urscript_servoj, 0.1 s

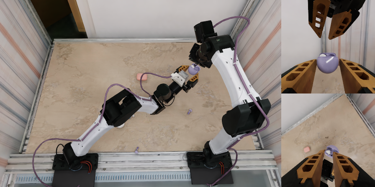R joints 13 95 101 -69 11 40, 384 -250 265, 48 -10 -87, -47 -87 -16, 20. L joints -57 145 91 74 -7 1, 369 -237 196, 61 -72 34, -77 -64 0, 49. Camera -177 17 950, 49 -1 -87, -2 -100 1
servoj([0.2251, 1.6513, 1.7598, -1.2068, 0.1949, 0.7046]) # right
rq_move(199) # right
servoj([-1.0000, 2.5367, 1.5866, 1.2923, -0.1257, 0.0109]) # left
rq_move(120) # left

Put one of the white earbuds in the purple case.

servoj([0.2255, 1.6504, 1.7644, -1.2011, 0.2051, 0.7017]) # right
rq_move(203) # right
servoj([-0.9960, 2.5373, 1.5823, 1.2887, -0.1230, 0.0078]) # left
rq_move(237) # left
